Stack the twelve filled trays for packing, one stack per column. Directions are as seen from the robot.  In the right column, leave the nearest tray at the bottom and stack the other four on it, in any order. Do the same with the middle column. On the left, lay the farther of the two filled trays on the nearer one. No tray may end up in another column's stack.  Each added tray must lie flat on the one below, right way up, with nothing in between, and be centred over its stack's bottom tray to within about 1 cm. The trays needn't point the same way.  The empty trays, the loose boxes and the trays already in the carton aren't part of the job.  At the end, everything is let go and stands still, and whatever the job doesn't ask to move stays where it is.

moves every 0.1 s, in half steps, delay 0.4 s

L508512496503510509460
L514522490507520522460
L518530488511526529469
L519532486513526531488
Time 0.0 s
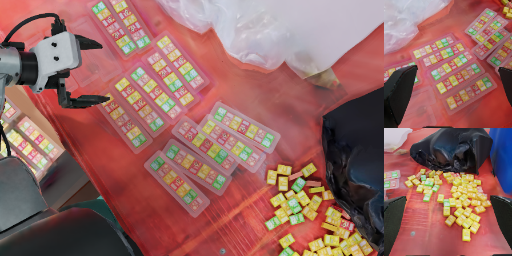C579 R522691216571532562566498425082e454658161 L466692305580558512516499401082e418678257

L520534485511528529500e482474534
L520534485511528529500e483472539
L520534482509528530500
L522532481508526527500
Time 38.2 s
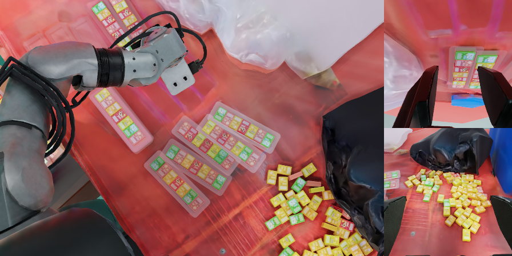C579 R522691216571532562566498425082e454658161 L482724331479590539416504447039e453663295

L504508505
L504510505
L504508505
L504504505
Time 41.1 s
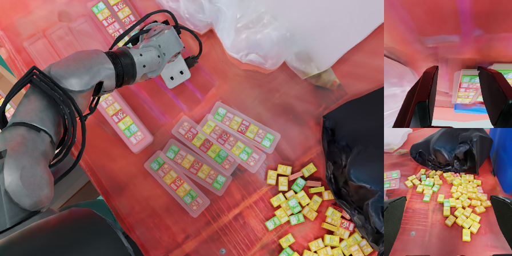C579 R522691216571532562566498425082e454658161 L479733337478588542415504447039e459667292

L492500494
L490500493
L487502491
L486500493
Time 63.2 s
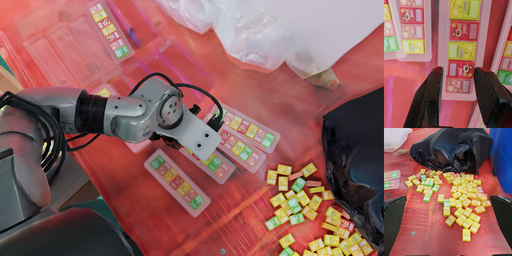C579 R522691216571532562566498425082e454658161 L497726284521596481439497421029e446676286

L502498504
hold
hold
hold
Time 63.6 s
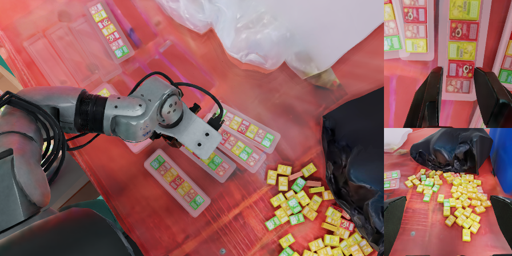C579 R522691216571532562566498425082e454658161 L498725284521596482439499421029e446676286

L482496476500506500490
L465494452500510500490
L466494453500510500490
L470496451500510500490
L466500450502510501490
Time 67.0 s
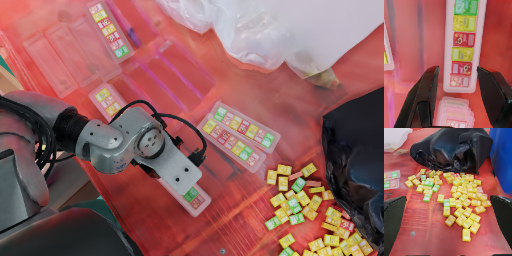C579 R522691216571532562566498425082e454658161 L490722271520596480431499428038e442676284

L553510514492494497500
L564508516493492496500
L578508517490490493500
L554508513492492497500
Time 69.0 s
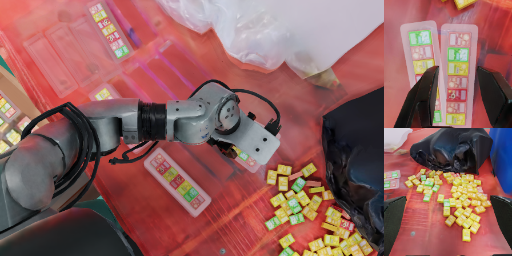C579 R522691216571532562566498425082e454658161 L524727281530592477439500420038e467676281

L506496492
L508496491
L506496494
L504496498
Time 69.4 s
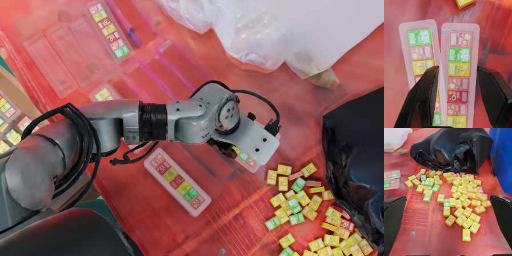C579 R522691216571532562566498425082e454658161 L523728281530592477439500420038e467676280

L503498499
hold
hold
hold
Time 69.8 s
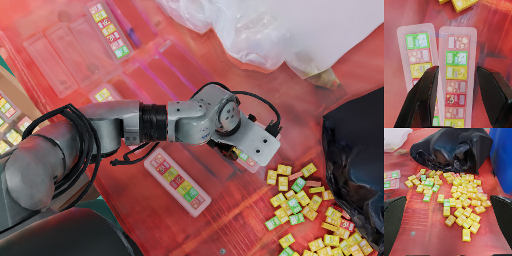C579 R522691216571532562566498425082e454658161 L524728280531592475439499420038e467676280

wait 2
L503514499
L503528499
L500532500
L499528502
L499520502
L498514499
L500506500500500500462
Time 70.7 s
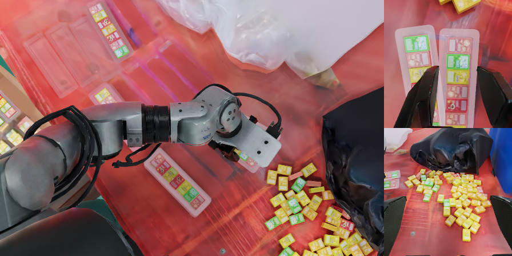C579 R522691216571532562566498425082e454658161 L525730279531592475439499420038e468676279

L498504499500500500462
L497504498499500502472
L497504498499500502472
L497504498499500502472
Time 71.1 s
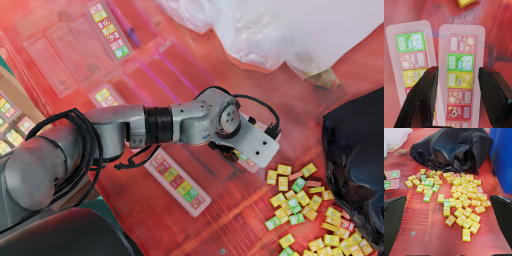C579 R522691216571532562566498425082e454658161 L525733280532592475439499420033e469677278

L497490498
L497478498
L481448485
L462428477
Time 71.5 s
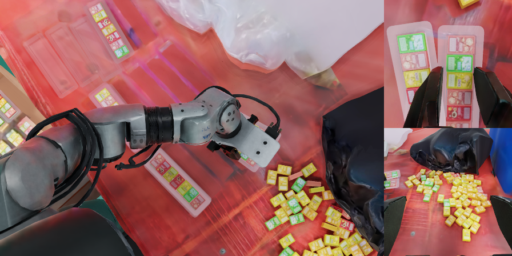C579 R522691216571532562566498425082e454658161 L525733280532591475439499420029e469677278

L472444481
L491470489
L497494501
L498500503
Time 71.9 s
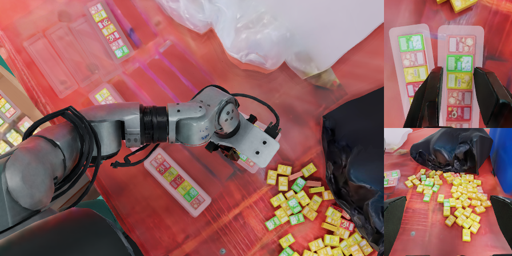C579 R522691216571532562566498425082e454658161 L523728278531591474440498420029e467677279

L497500505
L497500505
L498500503
L498502503
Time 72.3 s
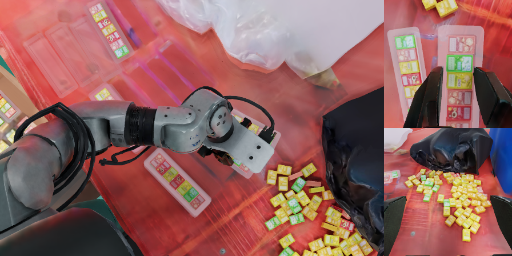C579 R522691216571532562566498425082e454658161 L521723276532591474440498420029e464677281

hold
hold
hold
hold
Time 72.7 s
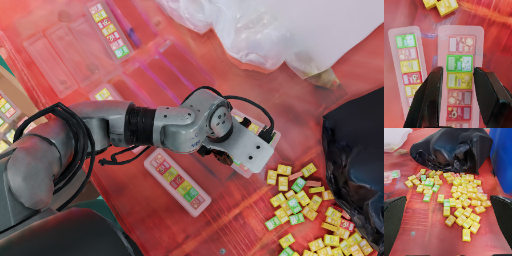C579 R522691216571532562566498425082e454658161 L521723276532591474440499420029e463677281

L476498482500506500490
L453496463500510500490
L457492464501510498490
L459488460501510496490
L453492456501510498490
L451492458501510498490
L454496457499510497490
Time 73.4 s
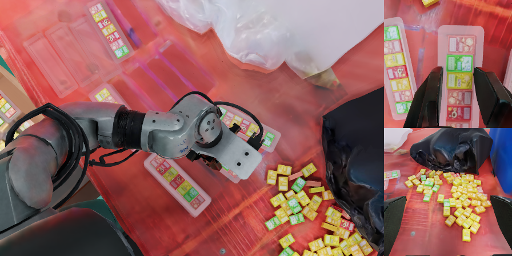C579 R522691216571532562566498425082e454658161 L515723273530592474437498422029e459678281

L450502456499510497490
L455504460499510497490
L466502468501508498490
L482510480
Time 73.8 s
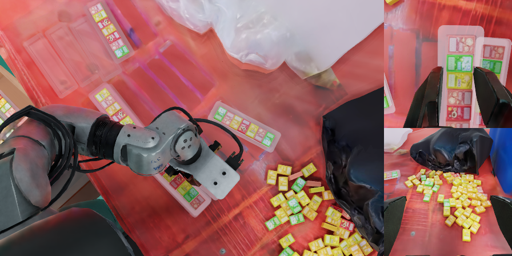C579 R522691216571532562566498425082e454658161 L506722266529592472433498426029e452680280

L492520490
L496520495
L498518496
L499510494497500501517
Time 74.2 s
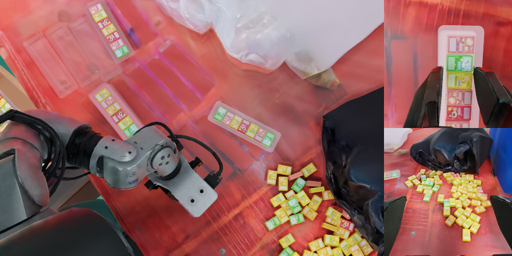C579 R522691216571532562566498425082e454658161 L499723260528591471429499430029e445681279

L499506494497500501517
L499502494497500501514
L497502493
L497502493
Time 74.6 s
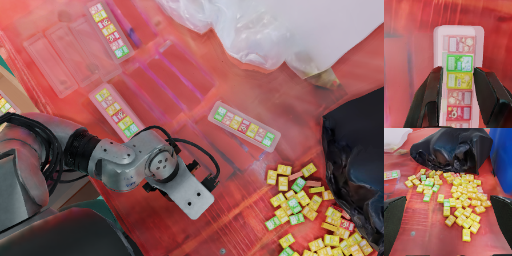C579 R522691216571532562566498425082e454658161 L498726260528592472428500430030e444681278

L497502493
L499502494
L498488496
L499476497
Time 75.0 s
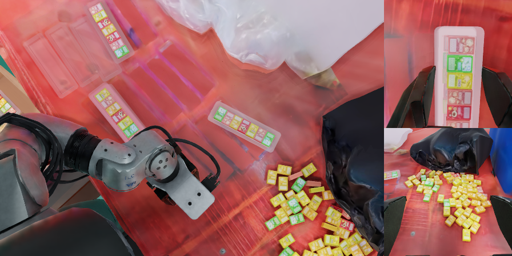C579 R522691216571532562566498425082e454658161 L498726260528592472428500430045e444681277

L506462509
L513458521
L509472518
L504486508
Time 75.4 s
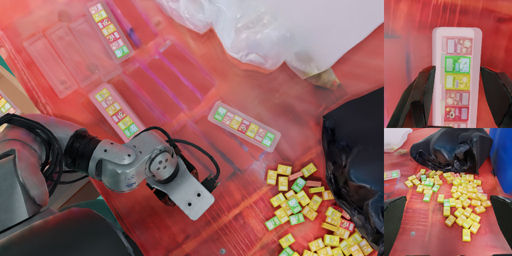C579 R522691216571532562566498425082e454658161 L498726259528592471429499430045e444681278

L499496502
L501496503
hold
L501498503
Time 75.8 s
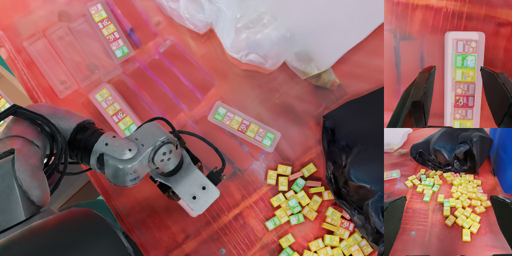C579 R522691216571532562566498425082e454658161 L500720261528592471428499430045e447680281

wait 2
L518504527500494500500
L536508551500488500500
L540510559500484500500
L541512557497482501500
L545512559497482501500
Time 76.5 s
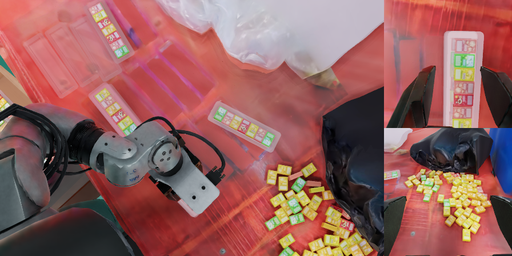C579 R522691216571532562566498425082e454658161 L500720262528591471429499430045e447680281

L543512558497484501500
L542514560500484500500
L542514562500482500500
L540512559499482502500
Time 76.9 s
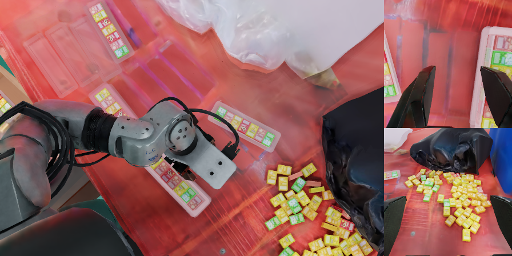C579 R522691216571532562566498425082e454658161 L507721272530592474435500424045e451679282

L536512551497484501500
L530512542497488501500
L525510534498490499500
L520506528498492499500
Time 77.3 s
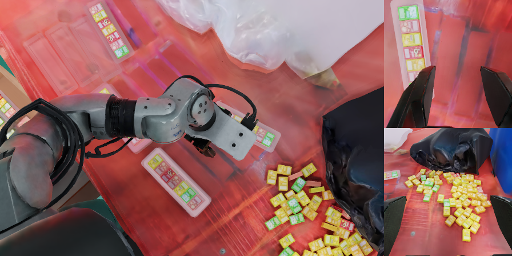C579 R522691216571532562566498425082e454658161 L515723283533592477443500418045e457677283

L517504521
L516502516500496500500
L513502509
L508504503
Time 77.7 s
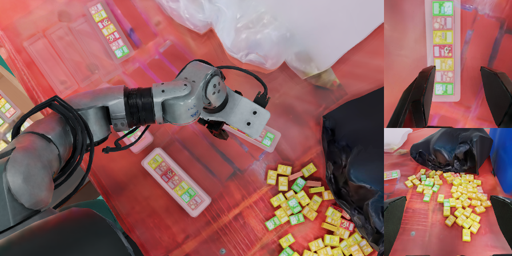C579 R522691216571532562566498425082e454658161 L520725290534592480450499414045e463675284

L504508501
L506508499
L506510499
L504510498
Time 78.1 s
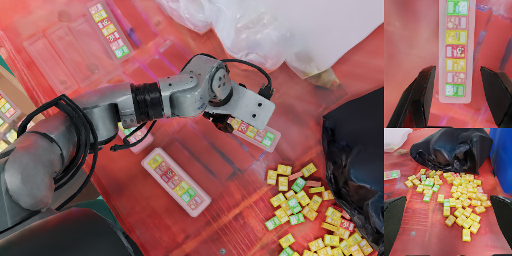C579 R522691216571532562566498425082e454658161 L522725293534592480452499412045e466674284

L507508497
L507502497
L505500496
L507496497
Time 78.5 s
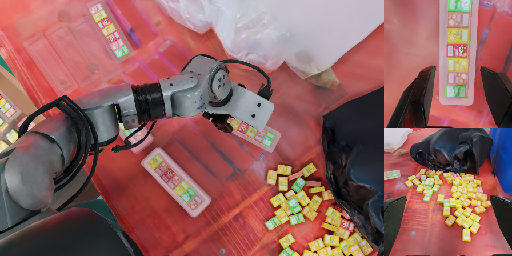C579 R522691216571532562566498425082e454658161 L521727293534592481452499412045e466674283

L507496497
L507496497
L506498499
L503498499
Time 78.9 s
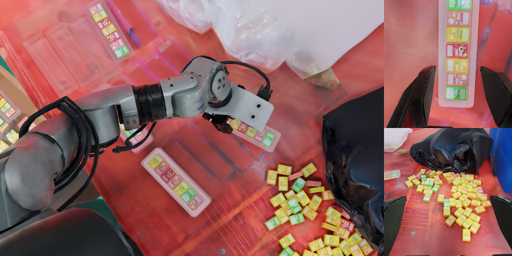C579 R522691216571532562566498425082e454658161 L521728293534592481452499412045e466674283

hold
hold
hold
L503512499500498500500
L506524499
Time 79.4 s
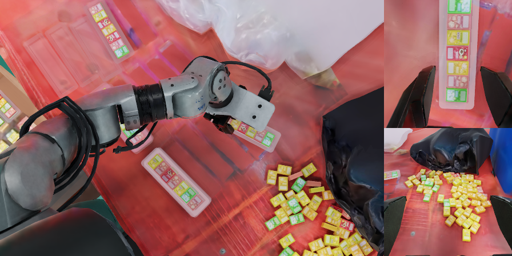C579 R522691216571532562566498425082e454658161 L522728293534592480452499412045e467674283

L502530501
L498528503
L499520502
L500512500
L500506500500498500460
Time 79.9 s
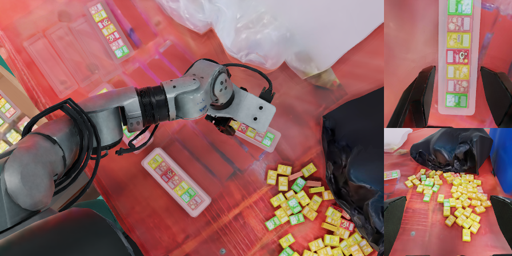C579 R522691216571532562566498425082e454658161 L523730293535592480452499412045e468674282

L499504502500498500460
L497504501500498500470
L496504499499500502472
L496504499499500502472
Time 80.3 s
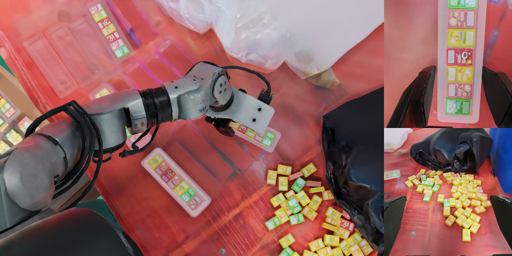C579 R522691216571532562566498425082e454658161 L523733293535592481453499412037e469674281

L496504499499500502472
L496490499
L496478499
L478438483
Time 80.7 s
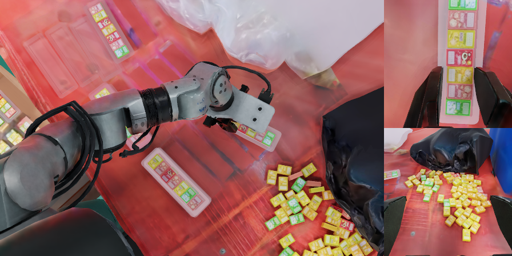C579 R522691216571532562566498425082e454658161 L523733293536591481453500412029e469675281

L459406465
L469424467
L493456481
L501488498
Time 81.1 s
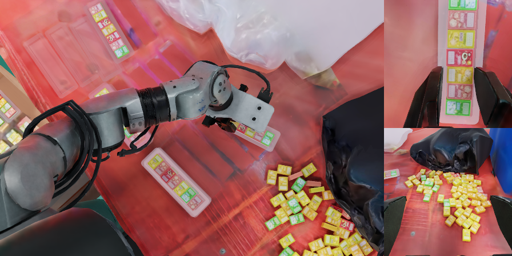C579 R522691216571532562566498425082e454658161 L522731293535592480454498411029e467675282

L499496504
L500498507
L500498507
L501498506
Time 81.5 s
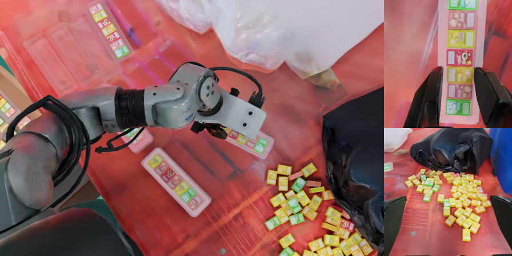C579 R522691216571532562566498425082e454658161 L518721288535591479453498412029e460676284

L501498503
hold
hold
hold
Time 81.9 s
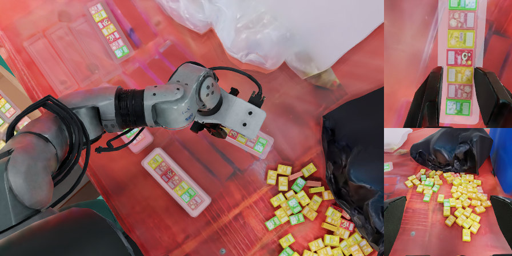C579 R522691216571532562566498425082e454658161 L517721288535591480454498411029e460676284

hold
L476500482500508500490
L454498461500516500490
L448496453500518500490
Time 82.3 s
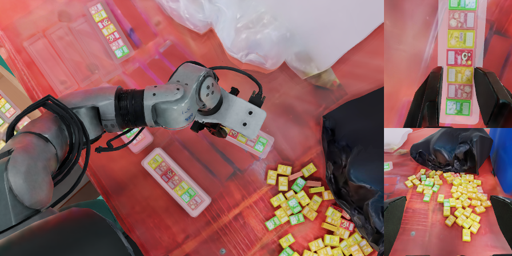C579 R522691216571532562566498425082e454658161 L518720288535591480453499412029e460676284

L448492448501520498490
L445494446501520498490
L440496445499520497490
L442498444498520499490
L442502444498520499490
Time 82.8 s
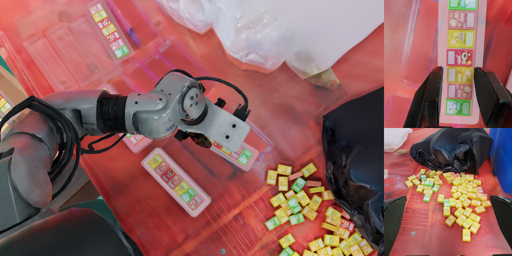C579 R522691216571532562566498425082e454658161 L510720283533592478446499416029e453677284

L454502454499518497490
L461504461499516497490
L465506466501514498490
L475516476500508500490
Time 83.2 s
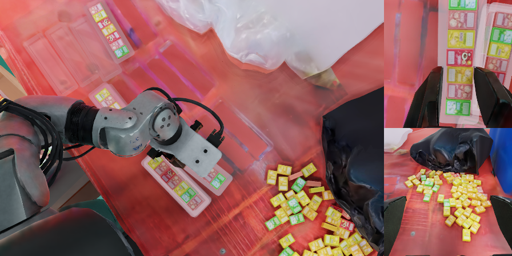C579 R522691216571532562566498425082e454658161 L499720273530592473436498423029e443677283

L487522487
L494522494
L493520493
L493514493498500503514
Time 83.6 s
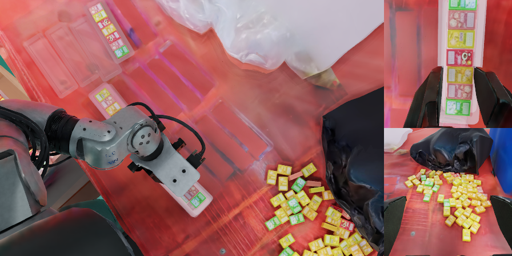C579 R522691216571532562566498425082e454658161 L492721267528591471430499429029e437677281

L493510493496500502512
L493508493496500502509
L494506494
L494504494
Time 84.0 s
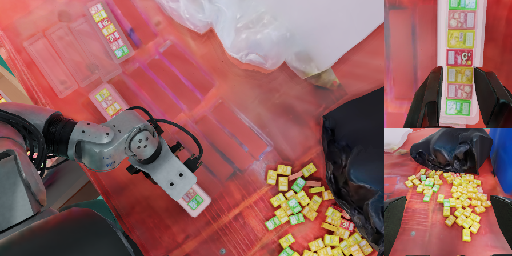C579 R522691216571532562566498425082e454658161 L492723267529591472429501430029e436677280

L494504494
L496492495
L498478496
L489464505
